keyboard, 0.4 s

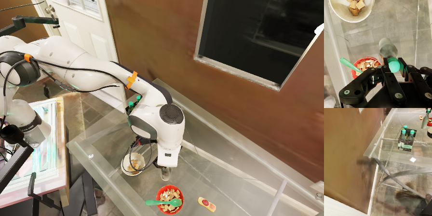R 26 784 318, -2 100 -1, 76 3 65, 25. Camera 949, 1 79 61, 100 -1 0

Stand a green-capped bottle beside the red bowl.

> x25
